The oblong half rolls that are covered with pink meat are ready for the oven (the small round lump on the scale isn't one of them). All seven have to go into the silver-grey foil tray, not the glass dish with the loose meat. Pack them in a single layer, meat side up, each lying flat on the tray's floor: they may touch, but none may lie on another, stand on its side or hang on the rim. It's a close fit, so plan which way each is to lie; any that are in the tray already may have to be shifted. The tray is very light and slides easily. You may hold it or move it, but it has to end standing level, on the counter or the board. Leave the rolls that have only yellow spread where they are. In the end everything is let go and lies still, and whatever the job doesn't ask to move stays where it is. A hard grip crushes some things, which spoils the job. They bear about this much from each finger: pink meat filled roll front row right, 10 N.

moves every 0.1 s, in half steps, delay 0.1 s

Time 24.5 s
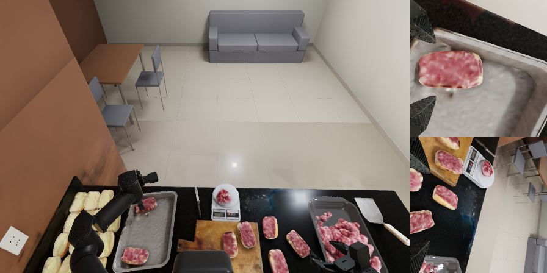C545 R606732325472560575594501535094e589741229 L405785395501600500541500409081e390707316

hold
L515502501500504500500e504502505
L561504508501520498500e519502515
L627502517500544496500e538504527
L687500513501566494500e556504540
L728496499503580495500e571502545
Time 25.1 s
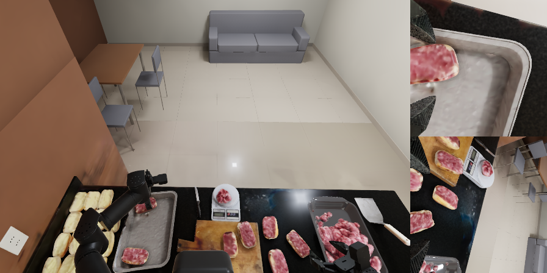C545 R606732325472560575594501535094e589741229 L422786396503600500521499402081e395707320

L755492475503592495500e583500548
L770486444503600495500e595496547
L762482412504604497500e600492543
L741480383504606500500e602486535
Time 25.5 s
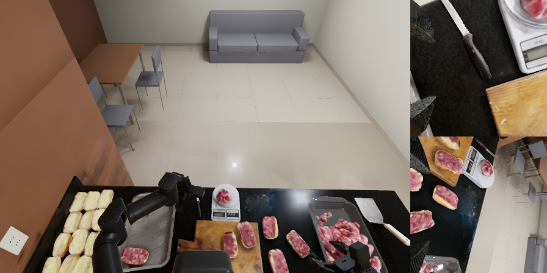C545 R606732325472560575594501535094e589741229 L475784389506600499454502411081e412707328

L709482363505604503500e601484528
L669486357504596505500e594482519
L630492361504586505500e585482512
L592496381504572505500e571482507
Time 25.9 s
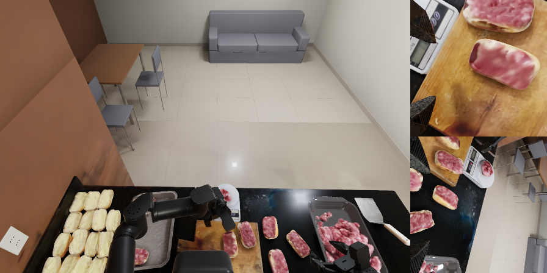C545 R606732325472560575594501535094e589741229 L515781361503600498407502464081e431704334

L560498410504552505500e555486503
L533498447503530504500e534492500
L511500479501512503500e513496500
hold
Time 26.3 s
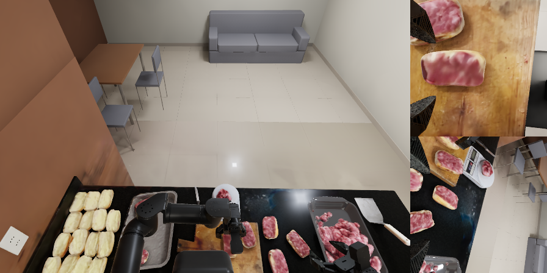C545 R606732325472560575594501535094e589741229 L526781345500600499400500496081e441702335

hold
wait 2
L501512498
L502524496
L501530494
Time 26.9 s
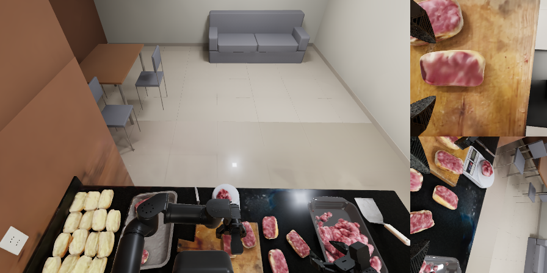C545 R606732325472560575594501535094e589741229 L526782345500600499400500496081e442702334

L501520494
L499520497500500500493
L502526501501500498493
L499530497500500500492
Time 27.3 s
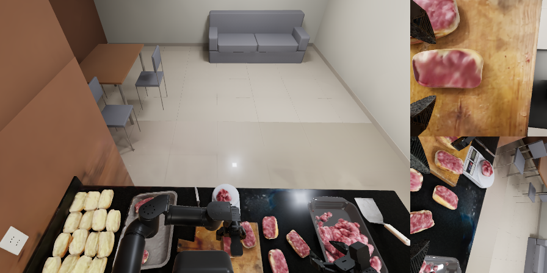C545 R606732325472560575594501535094e589741229 L526787344500600500400500496077e442705334

L500530496500500500495
L502518496500500500480e501524494
L499508497498500499481e499520493
L504500497496500498486
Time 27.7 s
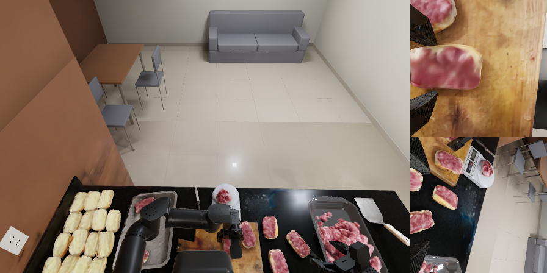C545 R606732325472560575594501535094e589741229 L526791343500600500400500497060e443707333

L502500501500500500495
L502488501
L500476500
L504468502
